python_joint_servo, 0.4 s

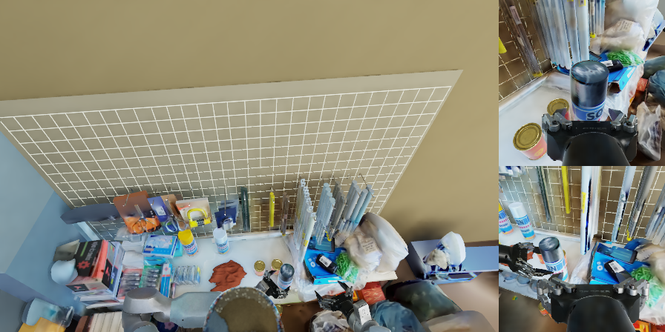R joints -110 77 72 137 17 -32 -39, 306 -323 198, 79 23 -56, 29 -96 1, 104. L joints 7 -63 70 -110 -64 19 -40, 388 -168 97, 52 -64 -57, -81 -58 -8, 85. Camera -55 -17 1283, 70 -3 -71, -8 -100 -3
right.servo_j([-1.920, 1.350, 1.252, 2.383, 0.299, -0.557, -0.687])
right.gripper.move(0.104)
left.servo_j([0.114, -1.094, 1.218, -1.916, -1.113, 0.325, -0.691])
left.gripper.move(0.085)

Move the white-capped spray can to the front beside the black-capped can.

left.servo_j([0.162, -0.957, 1.201, -2.044, -1.098, 0.300, -0.760])
left.gripper.move(0.086)
